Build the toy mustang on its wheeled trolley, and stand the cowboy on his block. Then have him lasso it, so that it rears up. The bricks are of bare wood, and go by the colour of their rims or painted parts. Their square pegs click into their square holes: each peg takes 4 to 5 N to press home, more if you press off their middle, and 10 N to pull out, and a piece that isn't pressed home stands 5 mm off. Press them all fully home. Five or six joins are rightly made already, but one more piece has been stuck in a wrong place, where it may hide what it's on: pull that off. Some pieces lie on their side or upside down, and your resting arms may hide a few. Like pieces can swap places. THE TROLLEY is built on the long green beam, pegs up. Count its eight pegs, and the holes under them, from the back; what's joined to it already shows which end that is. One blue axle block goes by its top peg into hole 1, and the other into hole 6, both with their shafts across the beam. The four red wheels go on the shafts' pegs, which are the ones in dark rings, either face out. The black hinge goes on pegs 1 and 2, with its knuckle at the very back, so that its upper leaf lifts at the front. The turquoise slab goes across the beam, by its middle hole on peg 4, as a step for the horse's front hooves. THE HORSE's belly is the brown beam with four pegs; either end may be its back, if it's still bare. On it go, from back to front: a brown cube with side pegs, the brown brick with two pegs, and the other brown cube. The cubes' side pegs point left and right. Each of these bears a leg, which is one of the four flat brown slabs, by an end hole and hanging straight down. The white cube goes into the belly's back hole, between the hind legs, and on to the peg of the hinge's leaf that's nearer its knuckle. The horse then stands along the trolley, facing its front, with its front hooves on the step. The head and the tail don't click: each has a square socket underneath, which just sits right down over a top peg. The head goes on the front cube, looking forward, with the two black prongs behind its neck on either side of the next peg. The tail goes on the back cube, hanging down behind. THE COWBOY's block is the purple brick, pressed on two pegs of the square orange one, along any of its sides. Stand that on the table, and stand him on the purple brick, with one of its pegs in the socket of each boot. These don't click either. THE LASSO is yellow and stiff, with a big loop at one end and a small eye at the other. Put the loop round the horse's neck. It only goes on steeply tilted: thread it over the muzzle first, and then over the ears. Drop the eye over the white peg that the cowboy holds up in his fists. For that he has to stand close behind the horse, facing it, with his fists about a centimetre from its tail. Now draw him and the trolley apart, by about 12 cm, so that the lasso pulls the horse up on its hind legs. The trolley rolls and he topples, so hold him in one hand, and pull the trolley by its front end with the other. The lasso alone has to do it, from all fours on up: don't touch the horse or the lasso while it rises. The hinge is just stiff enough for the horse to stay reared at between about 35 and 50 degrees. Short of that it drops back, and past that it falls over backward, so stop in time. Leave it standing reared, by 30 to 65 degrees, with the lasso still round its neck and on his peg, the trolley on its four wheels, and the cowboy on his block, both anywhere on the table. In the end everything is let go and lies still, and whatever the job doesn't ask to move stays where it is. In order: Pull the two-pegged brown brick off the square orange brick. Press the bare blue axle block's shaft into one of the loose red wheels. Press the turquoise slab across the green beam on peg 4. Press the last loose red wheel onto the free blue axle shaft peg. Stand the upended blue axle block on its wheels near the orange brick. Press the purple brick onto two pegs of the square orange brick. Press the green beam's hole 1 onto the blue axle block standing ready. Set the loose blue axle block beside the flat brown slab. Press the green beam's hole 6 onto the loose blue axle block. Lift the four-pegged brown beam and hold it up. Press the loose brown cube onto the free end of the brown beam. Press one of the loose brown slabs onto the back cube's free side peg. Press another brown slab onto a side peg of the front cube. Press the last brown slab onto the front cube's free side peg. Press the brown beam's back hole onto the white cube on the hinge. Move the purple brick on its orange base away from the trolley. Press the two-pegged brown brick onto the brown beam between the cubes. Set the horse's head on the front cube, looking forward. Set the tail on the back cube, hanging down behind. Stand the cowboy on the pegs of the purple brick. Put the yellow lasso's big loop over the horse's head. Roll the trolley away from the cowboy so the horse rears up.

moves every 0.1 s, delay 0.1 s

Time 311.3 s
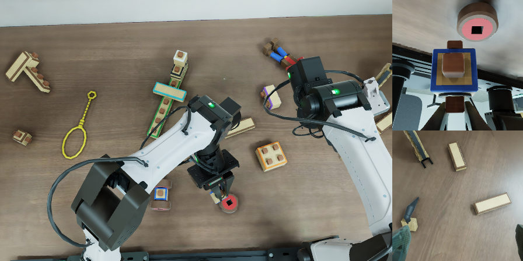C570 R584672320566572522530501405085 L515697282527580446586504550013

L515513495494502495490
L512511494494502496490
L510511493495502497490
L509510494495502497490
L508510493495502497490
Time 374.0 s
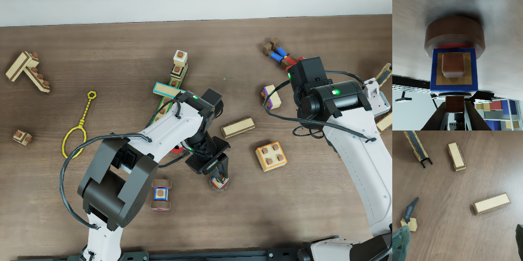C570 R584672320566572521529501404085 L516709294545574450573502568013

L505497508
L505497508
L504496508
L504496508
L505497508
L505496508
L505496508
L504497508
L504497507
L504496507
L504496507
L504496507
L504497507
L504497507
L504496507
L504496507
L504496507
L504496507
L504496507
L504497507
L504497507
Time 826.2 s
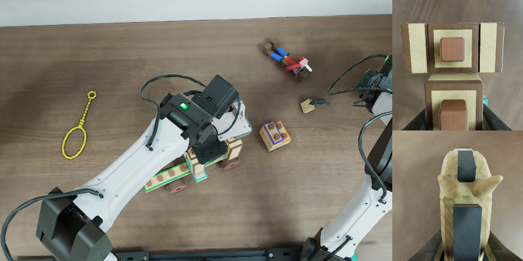C570 R633718369543571556578501438024 L508687310525596511541500409031

R500475501 L498505499
R502469504503500499490 L498505499
R503464507505500498490 L498506499
R503460509506500497490 L498507499498500502490
R505457511507500496490 L498507499
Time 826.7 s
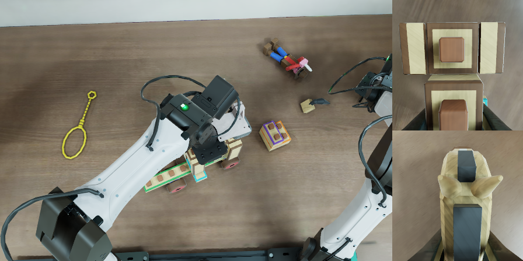C570 R631717364541576550578499438024 L508687310525596511541500409031

R505456512508500496490 L499507499
R505457513508500496490 L499507499
R505457514508500496490 L499508499
R505457514508500496490 L499508499
R506456515509500496490 L499509499
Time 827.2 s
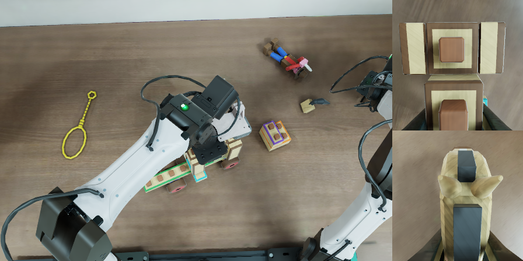C570 R631714363540577549578499438024 L508687310525596511541500409031

R508456516509500496490 L498509499498500502490
R508458517510500495490 L498509499498500502490
R508460518510500495490 L499509499
R507461518510500495490 L499509499
R507462518510500496490 L499509499498500502490
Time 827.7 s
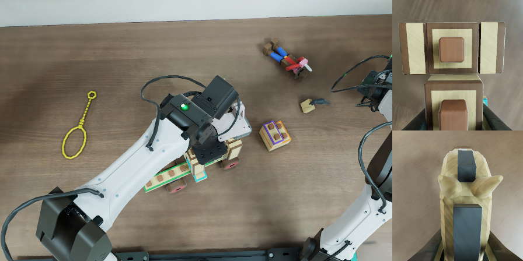C570 R630713362540577549578499438024 L508687310525596511541500409031

R508461518510500495490 L498509499498500502490
R508462517509500495490 L498509499
R508462518509500495490 L499509499498500502490
R508461518510500495490 L499509499
R508461518510501496490 L499509499
R508462517510501496490 L499509499498500502490
R508461518510500495490 L499509499
R508461517510500495490 L498509499
R508462517509500496490 L498508499
R508462517509501496490 L499506499
R508461518510500495490 L499505499
R508461518510500495490 L499505499
R508462518510500495490 L499505499
R508462518510500495490 L499505499
R508462517509500495490 L499504499
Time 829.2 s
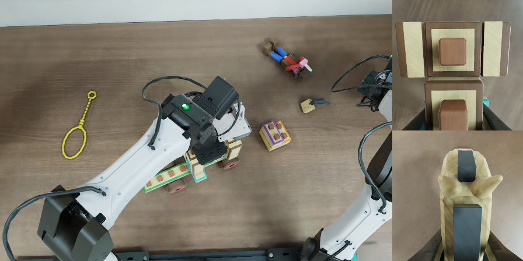C570 R630712362540577549578499438024 L508689310524597510541500409031

R508462517509500495490 L499504499
R508462518510500495490 L499504499
R508462518510501496490 L499504499
R508462517510501496490 L499504499
R508462517510500495490 L499503499
R508462518510500495490 L500502499
R508462517510500495490
R508462517509500496490
R508462517509500496490 L495512496497500503490
R508462518510500495490 L491521494496500506490
R508462518510500495490 L488527492495499508490
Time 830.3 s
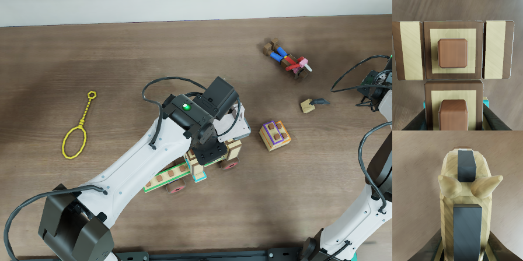C570 R630712363540577549578499438024 L508690310523597510541499409031

R507462518509500496490 L485531490494499509490
R507462517509500496490 L485530490493499510490
R508462518510500495490 L483532488492499511490
R508462518510500495490 L482535487491499512490
R508462517509500496490 L481537487490499513490
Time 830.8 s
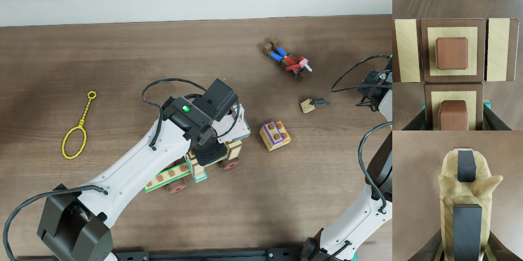C570 R631712363540577549578499438024 L508691310524596511541500409031

R508462517509500496490 L480538487490499513490
R507462518510500495490 L479541486490499514490
R507462518510500495490 L477543485489499515490
R507462518510500495490 L476546484488499516490
R508462517509500495490 L476546484488499516490
R508462517509501496490 L476546484488499516490
R508462517510501495490 L476546484488499516490
R509462517510501495490 L476546484488499516490
R509462517510501496490 L476546484488499516490
R509462517509501496490 L476545484488499516490
R508462517510500495490 L476545484488499516490
R508462518510500495490 L476545484488499516490
R508463517509500496490 L476545484488499516490
R508463517509500496490 L476545484488499516490
R508462517510500495490 L476545484488499516490
R507462518510500495490 L476545484488499516490
R507463517509500496490 L476545484488499516490
R507463517509500496490 L476545484488499516490
R508462517510500495490 L476545484488499516490
R507462517510500495490 L476545484488499516490
R507463517509500496490 L476545484489499516490
R507463517509500496490 L476545484489499516490
R508463517509500496490 L476545484488499516490
R508463517509500496490 L476546484488499516490
R507463517509500495490 L476546484488499516490
R507463518509500495490 L476545484488499516490
R507463517509500496490 L476545484488499516490
R508463517509501496490 L476545484488499516490
R508463517509500496490 L476545484488499516490
R508463517509500495490 L476545484488499516490
R508463517509500495490 L483532488492499511490
R508463517509500496490 L489518492495500507490
R508463517509501496490 L495507497498500503490
R508463517509500496490 L500495500501500499490
R508463517509500495490 L505496502
R507463517509500495490 L508497503
R507463517509500496490 L513497507
R508463517509501496490 L516497509
R508463517510500495490 L517497509
R508463517510500495490 L512497507
R508463517509500496490 L511497506
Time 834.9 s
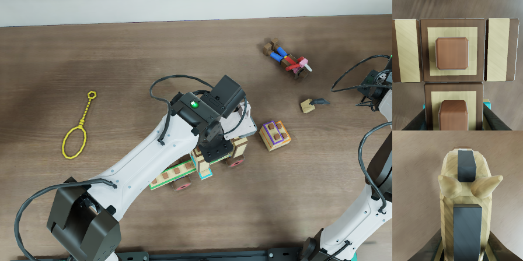C570 R631712363540577549578499438024 L512691312524597510540500408031

R507464516509500496490 L510497505
R507463517509500496490 L511497506
R507464517509500496490 L511497506
R507463517509500496490 L511497506
R507463517509500496490 L508498505
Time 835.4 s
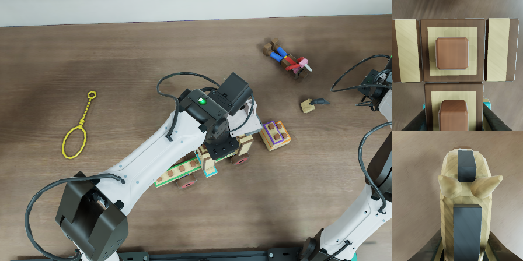C570 R631712363540577549578499438024 L515691314524597510540499408031

R507463517509500496490 L505497504
R507463517509500496490 L504497503
R507463517509500496490 L504498503
R506467514508500496490 L504498503
R504477509506500497490 L504498503
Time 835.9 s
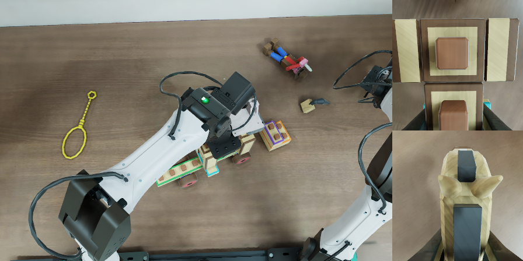C570 R632705366542573553578500438024 L516691314524597510540500408031

R502490505503501499490 L504498503
R502498503 L504498503
R502499503 L502498502
R502499503 L500497502
R502500503 L500498501
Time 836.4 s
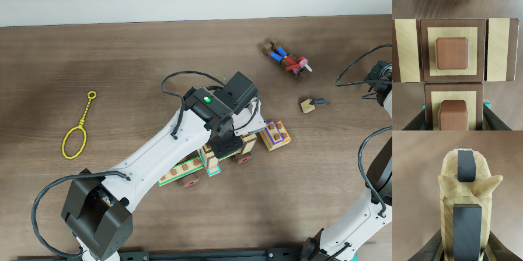C570 R632703366543572555578501438024 L517691314524597510541500409031

R502500503 L500498501
R502501502 L500498501
R502501501 L500498501
R502501501 L500498501
R501502501 L500498501
R501502501 L500498501
R501502501 L501498501
R501502501 L500498501
R502502501 L500498501
R502502501 L501498501
R501502501 L501498501
R501502501 L500498501
R501502501 L500498501
R501502501 L501498501
R501487500 L501498501500500499514
R501473500 L500498501501500499512
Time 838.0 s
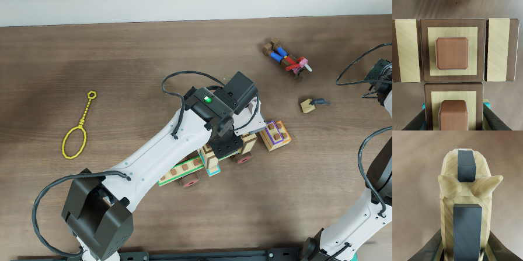C570 R632702367543571555578501438024 L517691314524597510541500409031

R501461499 L500498501501500499510
R501464500 L500497501
R500457500503499498490 L500497501
R497455497 L500497501
R495451496501497499490 L500497501
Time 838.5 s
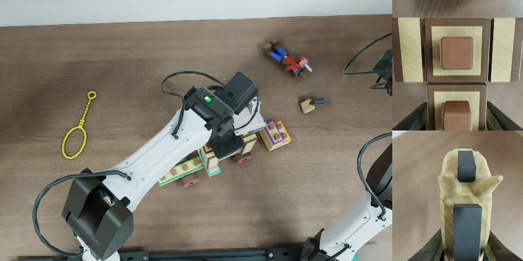C570 R633691367542573554578501437024 L517691315523597510542500409043

R497460498502497498490 L500497501
R485468494503490498490 L499483500502501498500
R471479488500482499490 L497469499504501498500
R471490486498483500490 L498469500504501497500
R465500483496480500490 L498460501507501495500
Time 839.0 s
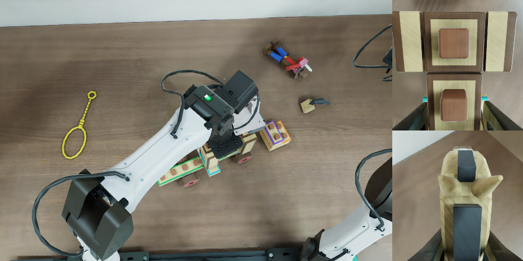C570 R630675366540569560582502443024 L516689314522597510542499409043

R459510481495476500490 L495452498507502495500
R451514479494472500490 L495448491514504496500
R447509480496469500490 L495449486522506497500
R446505481497468500490 L494461479525508499500
R445505480497468500490 L490478476524508502500
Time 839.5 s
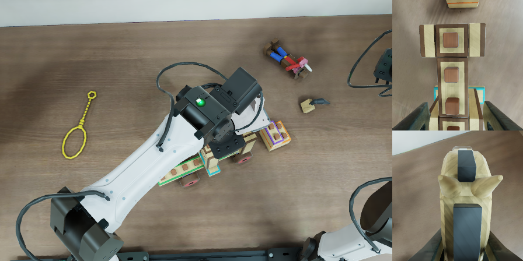C570 R617673359524570568594501466024 L516675311525594522539510409043

R445508479497468500490 L486491477523506505500
R444510478497467500490 L483496479523505506500
R445511477497467500490 L481496480524504505500
R444510477497467500490 L479494481525503504500
R444509477497467501490 L477495482526502502500
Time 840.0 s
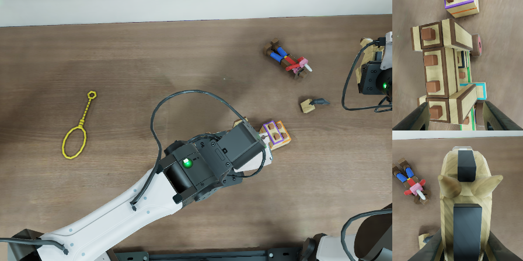C570 R598670352498570571600499504024 L515672300527584548530540413043

R444509477498467501490 L475496483526501502500
R445509476498468501490 L471496484526500500500
R445509475498468501490 L471494485526499498500
R445508475499468501490 L468495486525498496500
R446507475499468502490 L467496487525497495500
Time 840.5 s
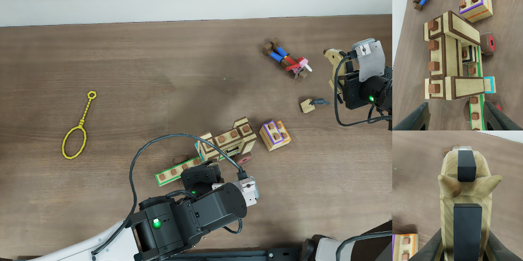C570 R580669345475571565592498538024 L508671291534563570531563429043

R447507474499468502490 L464501488525496494500
R447505475500468502490 L463504489524495493500
R448502476501468502490 L460509490523493492500
R448499476502468502490 L459512491522491491500
R450495477503468502490 L468509497515492495500
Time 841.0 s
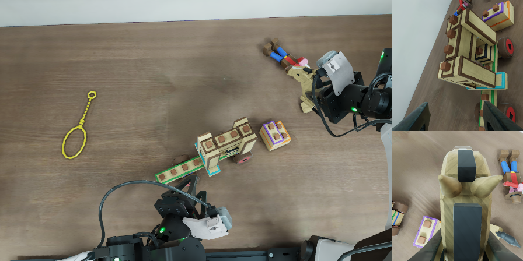C570 R564671337455574551576501565024 L499673284541537584542574447043

R451491478504469503490 L478504503510493499500
R451491479504469503490 L488498504506495500500
R451494479503469503490 L492502502503497502500
R452496479502469504490 L494503501502498502500
R453498480500470504490 L495504501
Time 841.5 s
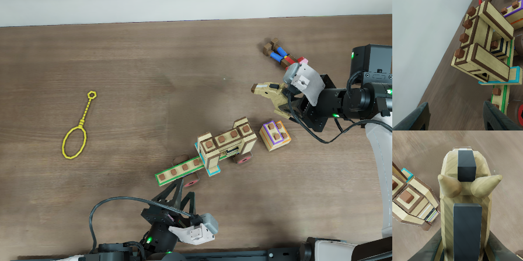C570 R547667328441573533547498588024 L493673283537527589548576457043

R453500480499470504490 L496503500
R453500480499471504490 L496504500
R454500479499471504490 L496504500
R455500478499471504490 L496503500
R455500478499471504490 L496503500
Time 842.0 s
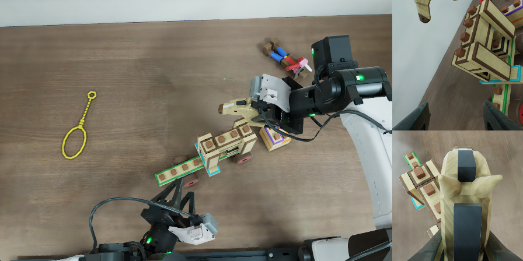C570 R530665321434574510513498599024 L493673283537526589548577457043

R455500478498472505490 L496503500
R468501485498480505490 L496503500
R471501486497482505490 L496503500
R473501485496482504490 L496503501
R470502484496481504490 L497504501
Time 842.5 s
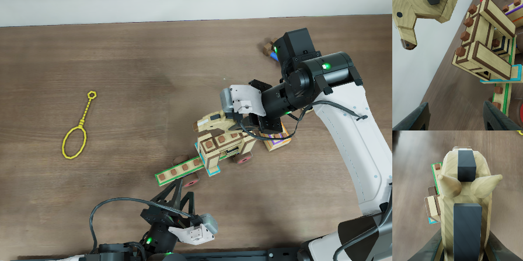C570 R517663315433574492485496599024 L493674283536526589548577458043

R478504488496486504490 L498503500
R483508490496489504490
R486511490495491504490
R485513490495491503490
R486514489494492503490
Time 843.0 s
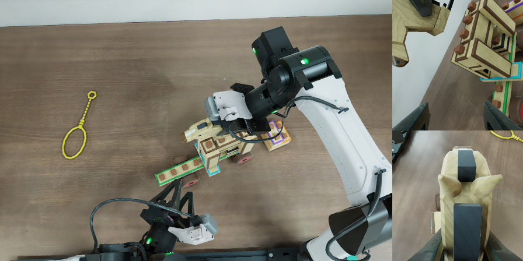C570 R510664313435574484471495595024 L492674283536526590547578458043

R487514490493493503490
R488514491493493503490
R488516491493493503490
R488515491493493503490
R490513491494495503490
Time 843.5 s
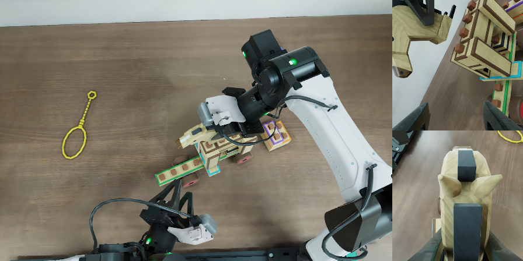C570 R508666311436574480465495594024 L492675283536526590547578458043

R492511492494496503490
R494511492493497503490
R495511491492497502490
R495511491492497502490
R495511491492497502490
R495511491492497502490
R495511491492497502490
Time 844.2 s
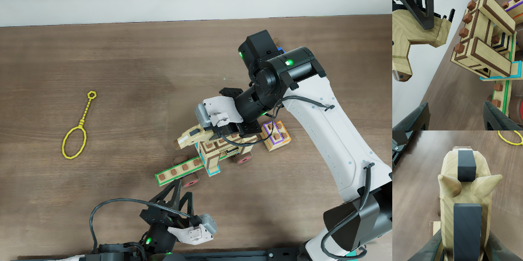C570 R506666311436574479463494593024 L492675283536526590547578458043

R496510492493497502490
R497507494495498501490
R499504496497499501490
R500502496
R500502496
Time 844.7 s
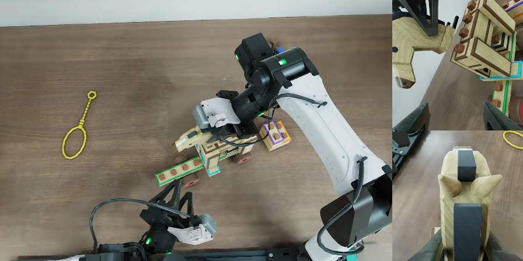C570 R505668310435572475461497592024 L492675283536526590547578458043

R500502497
R500502497
R500502497
R501502497
R501502497
R500502497
R500502497
R501502497
R501502497
R500502497
R500502497
R501502497
R501502497
R501505497
R501507497497501500490
R501508496496501500490
R501506498497502500490
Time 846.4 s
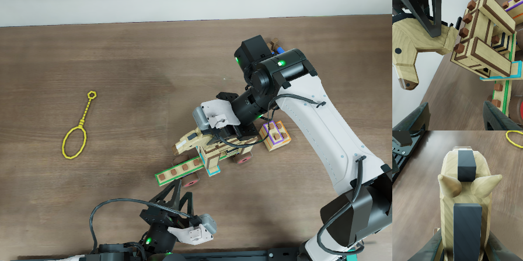C570 R505670309436572473461499592024 L492675283536526590547578458043

R500503499
hold
hold
hold
hold
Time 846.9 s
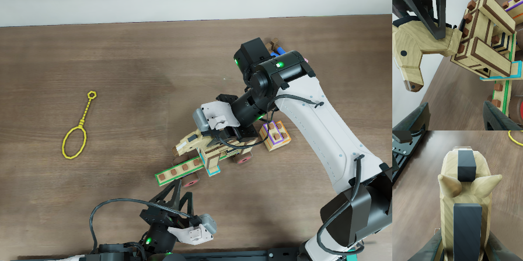C570 R505671309436571473461500592024 L492675283536526590547578458043

hold
hold
R501498500
R501498500
R501498500
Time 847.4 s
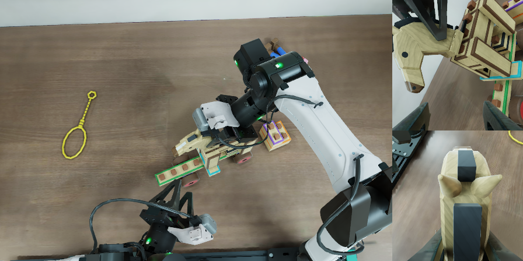C570 R505671309435571472462502593024 L492675283536526590547578458043

R501500501
R500502501500500500490
R500504501499500499490
R500506502498500499490
R500506502
R500505502
R500505502
R500505502
R500505502
R500505502
R500505502
R500504502
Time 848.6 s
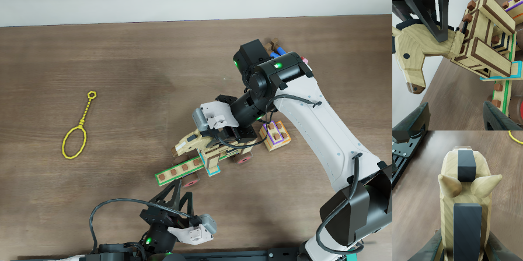C570 R505672309435571472462503593024 L492675283536526590547578458043

R501504501
R501504502
R501504502
R501504502
R501504502
R501504502
R502504502
R502504502
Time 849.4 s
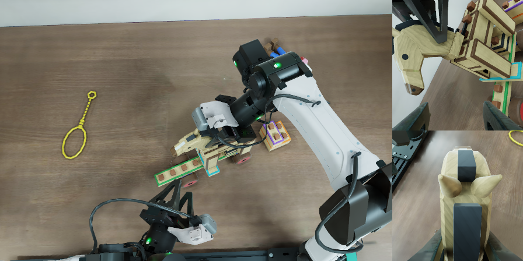C570 R504672309434570471462503593024 L492675283536526590547578458043

R502504502
R502504502
R502504502
R502504502
R502504502
R502504502
R499496500501500502490
R495489497500500505490
R497491498502500503490
R499494499503500501490
R501497500504500499490
R501497500504500499490
R501497500504500499490
R501497500504500499490
R501497500504500499490
R501496500504500499490
R502496499503500499490
R502497499
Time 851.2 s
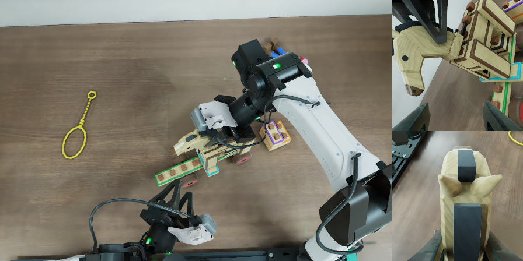C570 R504672309435571472462502593024 L492675283536526590547578458043

R501497499
R500496499
R500496499
R500496499
R500496499
R500496499
R500496499
R500496499
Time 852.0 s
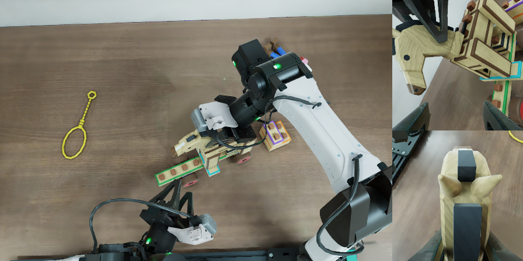C570 R505672309436572473463502593024 L492675283536526590547578458043

R499496499
R499497499
R499496499
R499497499
R499497499
R499496498
R499496498
R499497499
R499496499
R499496498
R499497498
R501494499
R503491499500500503490
R502493499
R501495499
R501495498
R501495498
R501495497
R501495498
R501495498
R501495498
R501495498
R501495498
R500495498
R500496497
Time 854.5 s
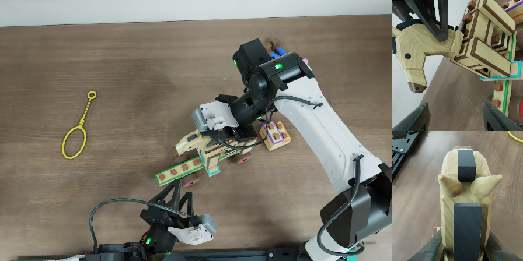C570 R505672310436573474462500593024 L492675283536526590547578458043

R498496496
R498496496
R498497496
R498496496
R498497496
R498497496
R498497496
R498496496
R498496496
R498497496
R498497497
R498497497
R498497497
R498497497
R498497497
R497496497498500503490
R497495496498500503490
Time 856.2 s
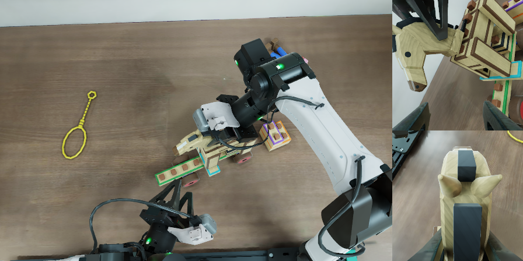C570 R506672310436572474462500593024 L492675283536526590547578458043

R498497497
R499498498499500501490
R499499498
R499499498
R499499498
R499499498
R499499498
R499499498
R499499498
R499498499
R499498499
hold
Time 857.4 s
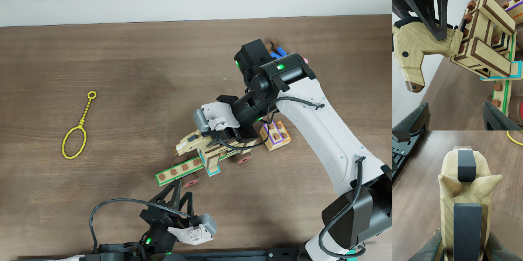C570 R505671309435571474462500593024 L492675283536526590547578458043

hold
R499500501
R500500501499501500490
R500502501
R500503502498501500490
R500505502
R499506502497501499490
R500506502497501499490
R500506502497501499490
R500506503
R499506503
R499506503
R499506503
R500506503
R500506503
R499506503
R499506503
R500506503
R500506502
R500506503
R499506503
R499506503
R499506503
R500506503
R500506503
R499505503
R499505503
R499505502
R499505502
R500505502
R500505502
R499505502
R500504503
R501504503
R501504504
R500505504
R499505504
R499506503
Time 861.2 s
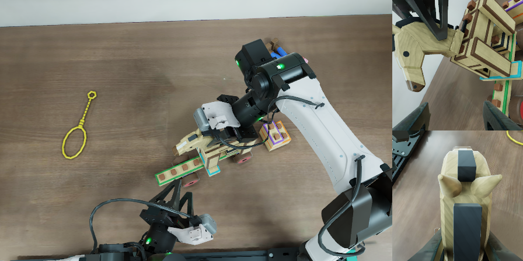C570 R505672309435571473463501593024 L492675283536526590547578458043

R499506503
R500505503
R500505502
R499505503
R499505503
R499505503
R499505503
R499505502
R500505502
R500505502
R500505502
R499505503
R499505503
R500505503
R500505502
R499505503
R499505503
R500505502
R500505502
R499505502
R500505502
R500505502
R500505502
R500505502
R499505502
R499504502
R500503502
R500503502
R500503502
R500502501
R500502501
R500504501
R500505500501500499490
R500507499502500499490
R500508498
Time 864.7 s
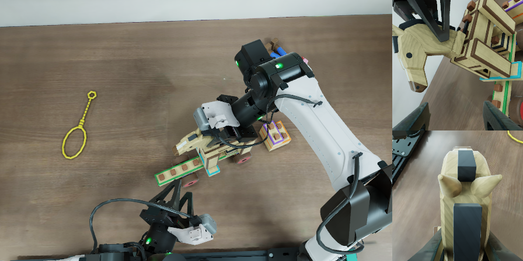C570 R505673310434570472463502593024 L492675283536526590547578458043

R502508499503500498490
R503503500503500498490
R502501500503500498490
R502501499503500498490
R502501499503500498490
R502501500503500498490
R502501500503500498490
R502501500503500498490
R502501500503500498490
R502501500503500498490
R502501499503500498490
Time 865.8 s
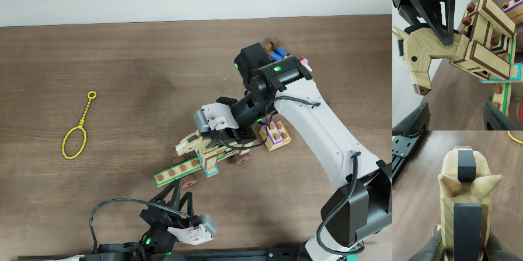C570 R505675309434569472463502593024 L492675283536526590547578458043

R502501500502500498490
R503501500502500497490
R503501501502500497490
R503501501502500497490
R503501501502500497490
R503501501502500497490
R503501501502501497490
R503500501
R502500501
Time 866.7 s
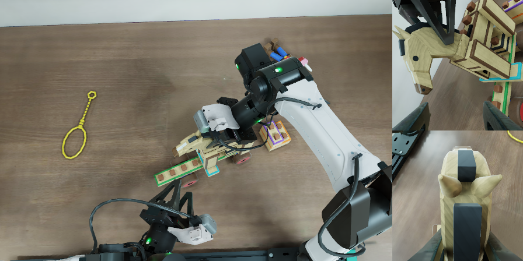C570 R506675310435571474463501593024 L492675283536526590547578458043

hold
hold
R500499500500500500514
R500500500500500500512
R500500500500500500510
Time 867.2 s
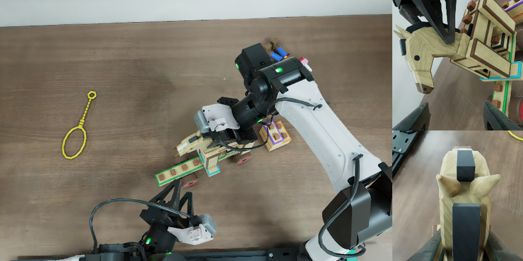C570 R506675310435571474464501593035 L492675283536526590547578458043

hold
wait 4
R507486503503500503500
R515474506506500505500
R517467508508499506500
R518458512513498509500
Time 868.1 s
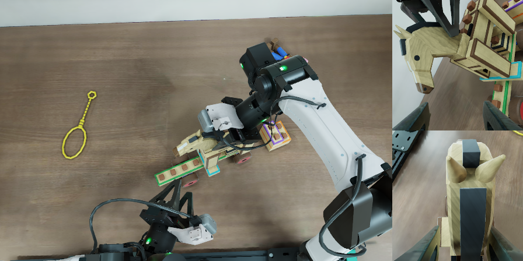C570 R509673310435572474465502594035 L492675283536526590547578458043

R518455512514497510500
R520453512515497510500
R513464510513497509500
R506475506506503505500
R503484502497509501500
